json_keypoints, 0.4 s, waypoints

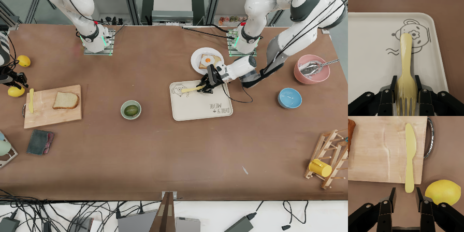R 374 -877 100, 14 5 -99, 24 -97 -1, 38. L 350 183 29, 7 -70 -71, -99 -10 1, 31. Camera 884 8 1035, -33 1 -95, 0 100 1
{"right": {"points": [356.7, -882.9, 218.6, 367.0, -848.8, 100.4, 381.0, -904.9, 99.6]}, "left": {"points": [342.1, 266.9, 114.3, 324.8, 180.1, 29.4, 375.2, 185.3, 29.0]}}

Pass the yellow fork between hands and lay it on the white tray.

{"right": {"points": [364.6, -887.4, 199.3, 377.3, -854.9, 80.9, 391.7, -911.2, 81.2]}, "left": {"points": [354.0, 260.3, 108.2, 353.6, 173.6, 24.6, 373.7, 175.9, 24.6]}}
